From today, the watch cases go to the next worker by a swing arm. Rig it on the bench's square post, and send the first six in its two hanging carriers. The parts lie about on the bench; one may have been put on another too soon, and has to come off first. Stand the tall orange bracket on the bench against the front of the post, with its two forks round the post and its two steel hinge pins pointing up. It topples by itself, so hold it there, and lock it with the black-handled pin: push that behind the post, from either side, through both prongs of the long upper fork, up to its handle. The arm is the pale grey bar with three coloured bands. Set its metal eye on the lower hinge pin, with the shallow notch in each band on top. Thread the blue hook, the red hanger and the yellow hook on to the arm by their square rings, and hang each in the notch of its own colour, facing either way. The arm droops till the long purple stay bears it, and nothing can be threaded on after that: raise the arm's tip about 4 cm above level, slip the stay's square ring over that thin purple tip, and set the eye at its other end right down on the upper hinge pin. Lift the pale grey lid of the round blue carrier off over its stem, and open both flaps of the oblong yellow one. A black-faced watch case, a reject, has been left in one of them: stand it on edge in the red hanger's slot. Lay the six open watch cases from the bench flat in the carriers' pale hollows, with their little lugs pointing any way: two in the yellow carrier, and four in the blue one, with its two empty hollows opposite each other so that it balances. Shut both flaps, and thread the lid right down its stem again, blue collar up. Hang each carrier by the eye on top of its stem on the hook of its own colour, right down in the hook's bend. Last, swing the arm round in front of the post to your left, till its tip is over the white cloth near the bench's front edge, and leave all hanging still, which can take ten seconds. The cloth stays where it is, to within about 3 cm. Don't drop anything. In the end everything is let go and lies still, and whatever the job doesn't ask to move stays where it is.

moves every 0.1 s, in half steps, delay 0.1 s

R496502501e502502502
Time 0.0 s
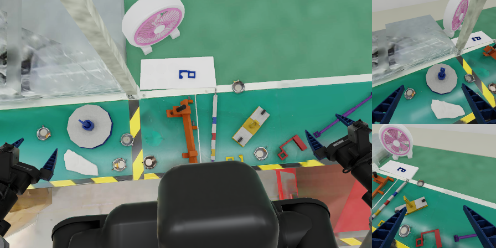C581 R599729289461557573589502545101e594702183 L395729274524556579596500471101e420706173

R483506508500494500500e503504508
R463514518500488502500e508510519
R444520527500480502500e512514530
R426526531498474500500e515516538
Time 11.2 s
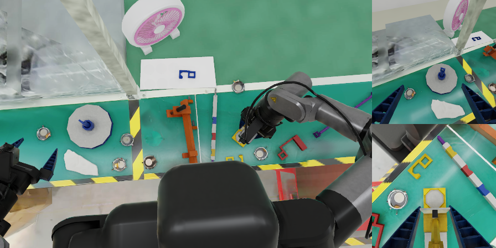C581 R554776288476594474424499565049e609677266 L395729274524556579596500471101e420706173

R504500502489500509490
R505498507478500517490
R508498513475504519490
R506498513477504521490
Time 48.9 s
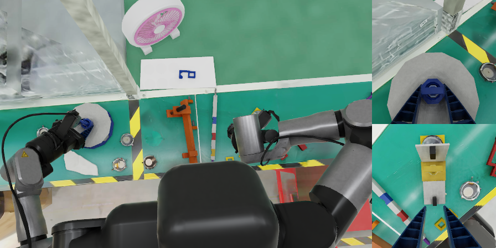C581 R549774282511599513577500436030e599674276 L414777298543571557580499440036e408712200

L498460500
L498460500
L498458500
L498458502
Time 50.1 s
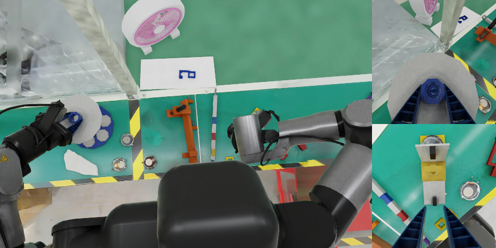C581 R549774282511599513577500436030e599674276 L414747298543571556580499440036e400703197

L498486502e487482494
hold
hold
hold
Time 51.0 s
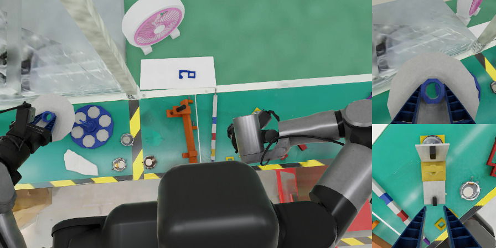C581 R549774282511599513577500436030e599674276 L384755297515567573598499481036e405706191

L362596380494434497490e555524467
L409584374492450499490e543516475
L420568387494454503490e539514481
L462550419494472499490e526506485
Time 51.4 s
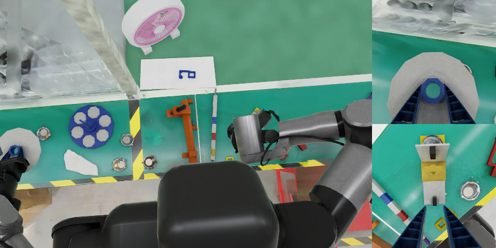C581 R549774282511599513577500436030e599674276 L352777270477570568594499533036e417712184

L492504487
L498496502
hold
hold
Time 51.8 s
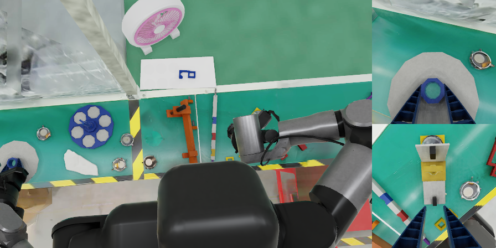C581 R549774282511599513577500436030e599674276 L349780264472570565592500540036e420713182

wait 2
L498512500
L498524498
L502530500
L503530504
L503528504
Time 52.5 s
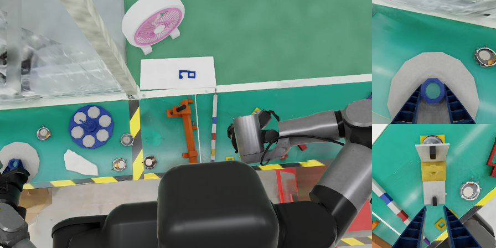C581 R549774282511599513577500436030e599674276 L349785263471570565592500540036e420713184

L503516504500502498514
L504504502500502498514
L502502502500500500512
hold
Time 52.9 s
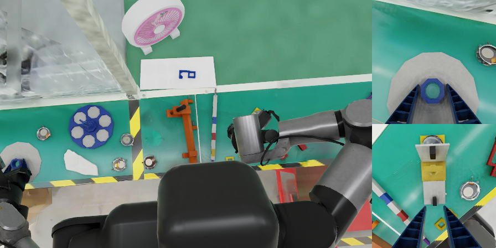C581 R549774282511599513577500436030e599674276 L349787263472570565592500540048e419714185

hold
L504500502
L504500502
L507474489500502500511
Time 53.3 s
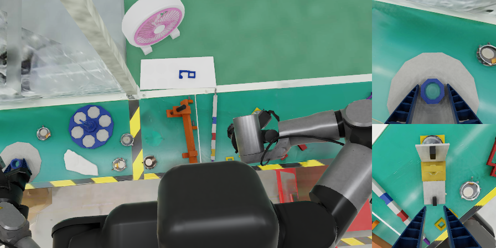C581 R549774282511599513577500436030e599674276 L349787264472570565592500540049e420714184

L511448477500502498511
L508436467498500500506
L508434467
L505462480
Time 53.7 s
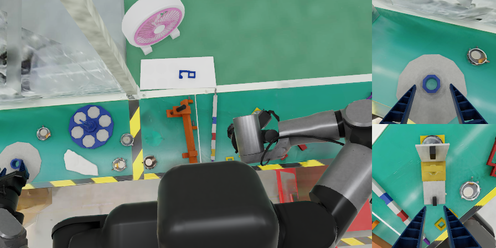C581 R549774282511599513577500436030e599674276 L351777260473570565592499540059e421711179

L501490490
hold
hold
hold
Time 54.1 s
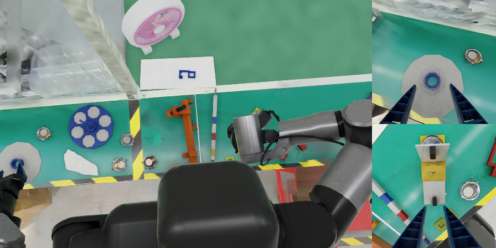C581 R549774282511599513577500436030e599674276 L351774258472571565592500539059e422709176

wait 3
L513506508498504500500e502502500
L555518529494516499500e504504502
L612532555488532497500e505506505
L663540567485546494500e507508507
L699538570482554496500e511510507
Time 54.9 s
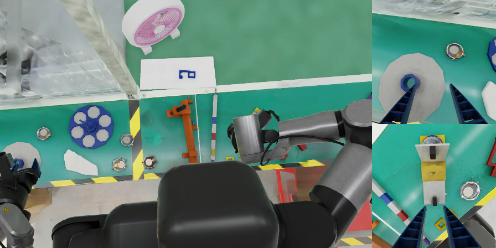C581 R549774282511599513577500436030e599674276 L367778265483575564597501525059e423710176

L722528562484558498500e513512508
L731512552488558498500e515512506
L721498536492554497500e515510506
L703482524498548498500e513510506
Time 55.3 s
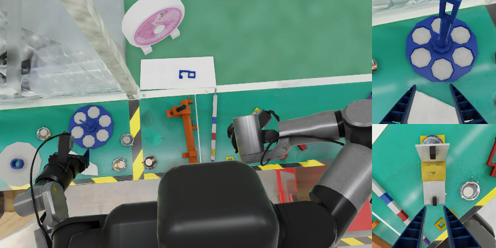C581 R549774282511599513577500436030e599674276 L411783276508582556599500485059e426712177

L670474512502540498500e512506502
L629474502502530498500e510506501
L575482499502518498500e506504501
L532492500502506500500e502502500
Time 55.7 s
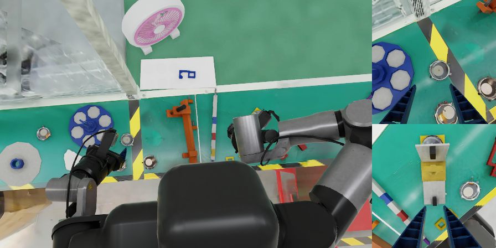C581 R549774282511599513577500436030e599674276 L443778278524582553591500459059e428714178

L508498499
hold
hold
hold
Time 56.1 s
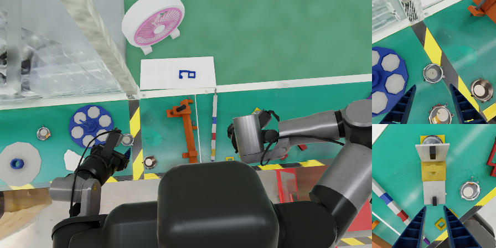C581 R549774282511599513577500436030e599674276 L444778278523582553591500459059e428714178

hold
L503510506500502500506
L504520515500500500506
L506524517
L510522517
L510524517
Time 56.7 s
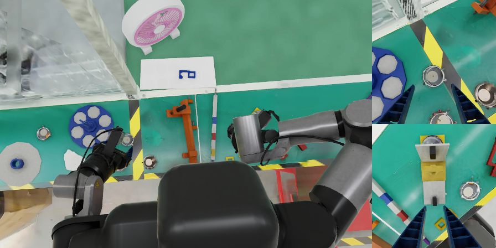C581 R549774282511599513577500436030e599674276 L445782280523582553591500460065e429715180

L510524519e494508519
L508522517e490506519
L506522517500500500500
L505514511
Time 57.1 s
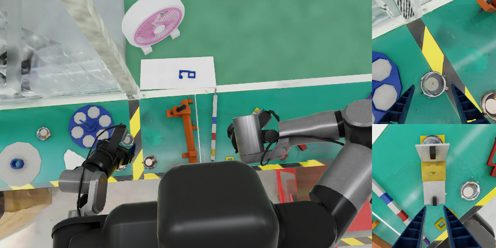C581 R549774282511599513577500436030e599674276 L446787283523582553591500460065e428717183

L505504505500500498460
L502500502500500500460
L502500502500500500460
L502500502500500500460
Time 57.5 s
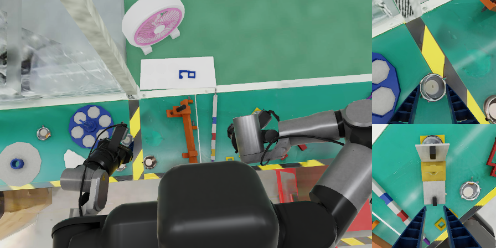C581 R549774282511599513577500436030e599674276 L447788284523582553592500460044e429718184

L502500502500500500460
L502500502500500498460
L502474500
L500450500
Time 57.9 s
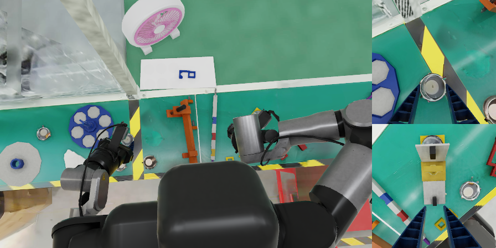C581 R549774282511599513577500436030e599674276 L447786284524582552592499460044e428718184

L498438502
L498440502
L498464504
L498488504
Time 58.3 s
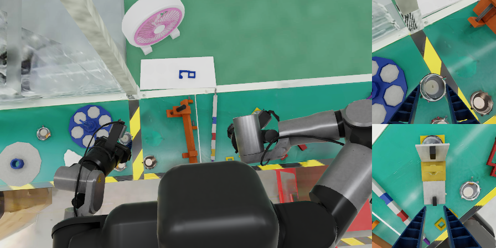C581 R549774282511599513577500436030e599674276 L447776284524582553592499460044e427717184

hold
hold
L471508506496490503490e497504512
L407528516483468506490e485510536
L360536523477452507490e477514556
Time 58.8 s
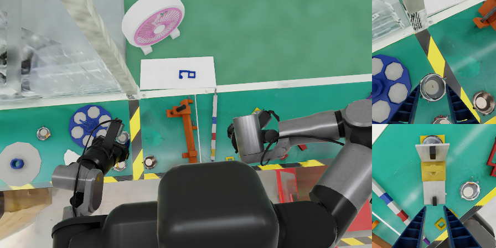C581 R549774282511599513577500436030e599674276 L442777285519584551594499466044e426717186

L380522523483458508490e480510548
L446506511493480505490e491504523
L489500505
hold
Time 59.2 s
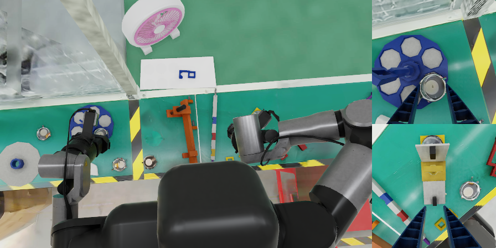C581 R549774282511599513577500436030e599674276 L424781288505589545599500488044e423719193

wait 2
L500512500
L500524500
L500526500
L500518500
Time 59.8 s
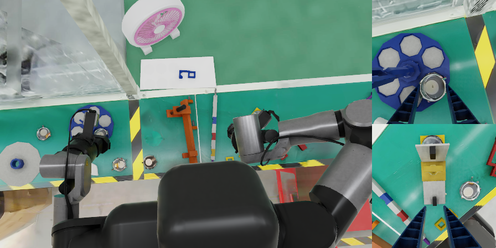C581 R549774282511599513577500436030e599674276 L424784288505589545599501489044e423719193

L502512500
L503506508e489498505
L504502513e487498510
L503500510500502498514
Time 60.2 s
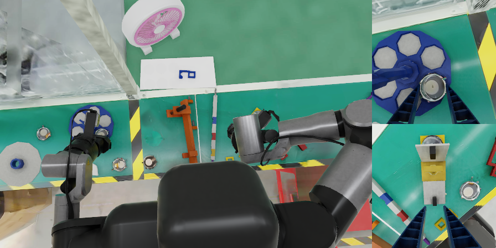C581 R549774282511599513577500436030e599674276 L424786289505589545599500489044e423719194

L501500504500500498506
hold
hold
hold
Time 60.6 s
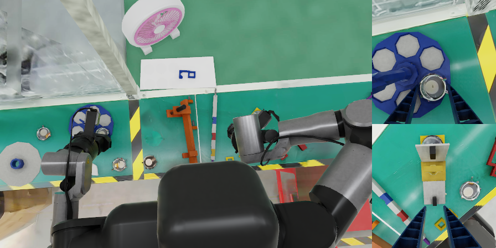C581 R549774282511599513577500436030e599674276 L424786290506589545599500488050e422719195

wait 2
L508500503
L514502504
L512502498
L505502489
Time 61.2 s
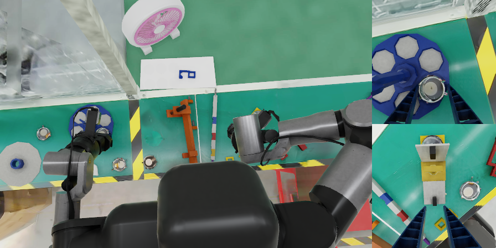C581 R549774282511599513577500436030e599674276 L425786290505589546599500489050e423719195

L504502482
L502502482
L497502496
L491502507
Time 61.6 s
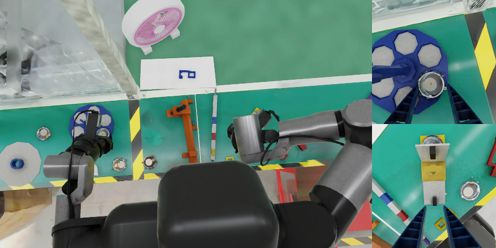C581 R549774282511599513577500436030e599674276 L425786288505589545599500489050e423719193

L488500515
L486500514
L490500503
L493500491
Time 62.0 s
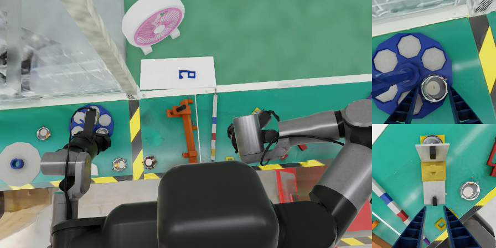C581 R549774282511599513577500436030e599674276 L423786290506589545599499489050e421719195

L496500485
L496502483e490490485
L497502490e489492489
L501502494
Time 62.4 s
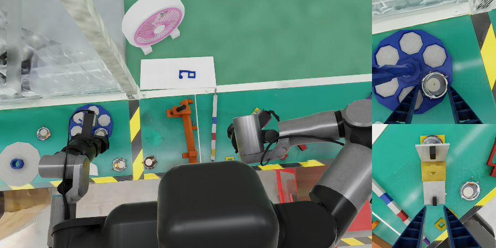C581 R549774282511599513577500436030e599674276 L422786288505589546599500489050e420718193

L508458499
L516414502
L509436507
L503480504
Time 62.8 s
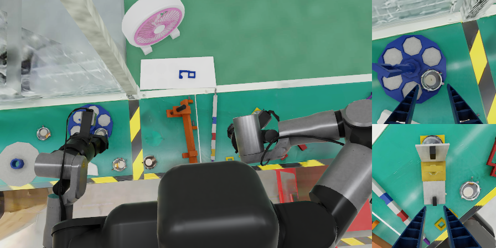C581 R549774282511599513577500436030e599674276 L424776288505589545599500489050e418717193

hold
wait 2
L510502499502510500500e492494497
L537502495506532503500e475482489
L575506481509556505500e454464482
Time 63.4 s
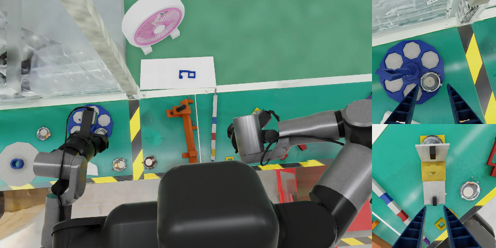C581 R549774282511599513577500436030e599674276 L426775289508588547598501482050e416715193

L606510457510572503500e440448480
L623516423506578497500e434438480
L622518395503576492500e436430482
L604514382501564490500e443432487
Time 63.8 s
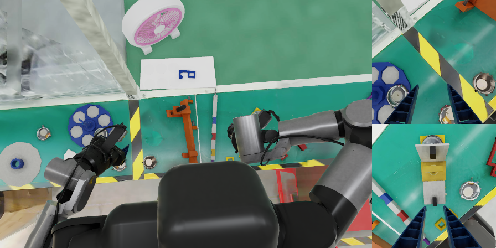C581 R549774282511599513577500436030e599674276 L448776279531584543577504436050e405705189

L578508391500546488500e457442490
L546504425497526492500e474462495
L516502466496510498500e490486499
L505500493
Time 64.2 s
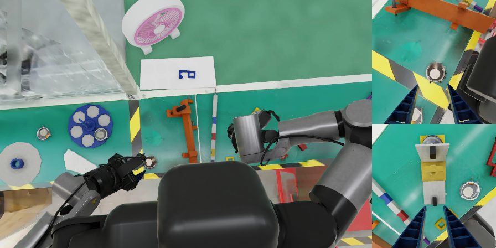C581 R549774282511599513577500436030e599674276 L461778261548582532556500417050e397695187

hold
hold
hold
L508510503500500500516
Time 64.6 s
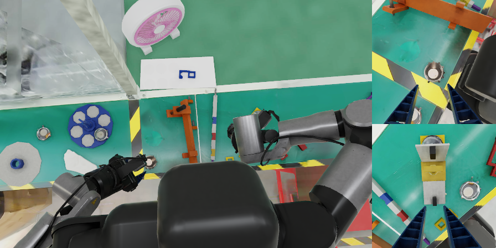C581 R549774282511599513577500436030e599674276 L462778260548582532556500417050e397695188

L513520508500500500516
L515524508500500500509
L513524510
L509516505
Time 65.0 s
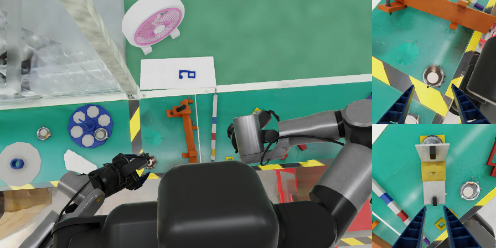C581 R549774282511599513577500436030e599674276 L464781262548582532556500417065e399699189

L509516505
L511522507
L515524508
L515524510
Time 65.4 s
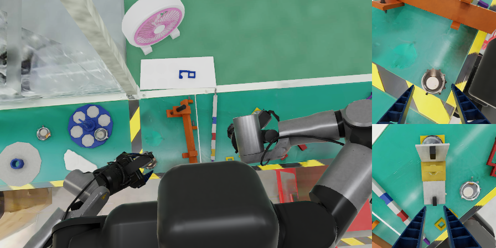C581 R549774282511599513577500436030e599674276 L466785263548582532556500417065e402702190

L509516505
L504506502500500500460
L500502500500500500460
L500502500502500500460
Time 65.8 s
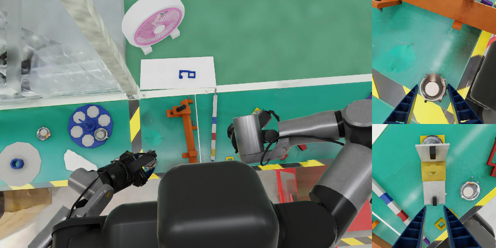C581 R549774282511599513577500436030e599674276 L468788264548582532556500417048e404705191

L500502500502502500460
L500502498500500500460
L498502498498500500460
L498464498
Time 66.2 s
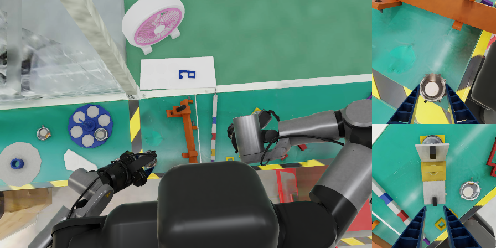C581 R549774282511599513577500436030e599674276 L468788264548582532555500417044e403704191

L498426500
L499408504
L498410502
L498448502
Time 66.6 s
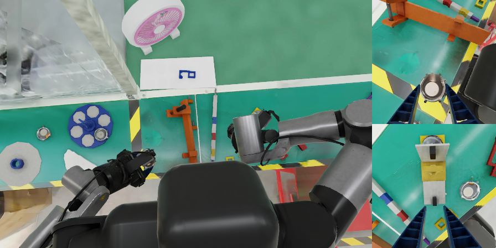C581 R549774282511599513577500436030e599674276 L468773264548582531555499417044e400701190

L498486502
hold
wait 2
L475512509498492502490e498496500
L415536536493474507490e494492503
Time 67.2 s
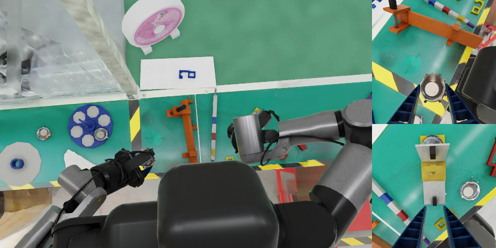C581 R549774282511599513577500436030e599674276 L467769265548582532556500417044e398699191

L341558564486454512490e487490510
L286556580486438514490e484486516
L268536579493432511490e484484514
L294516563497440508490e487486510
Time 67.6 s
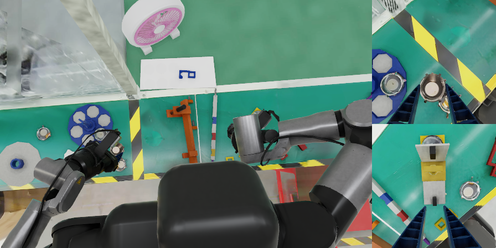C581 R549774282511599513577500436030e599674276 L434780277529588538581498442044e396697192

L362502537499460504490e491492509
L443496517502484502490e495496505
L489498505
hold
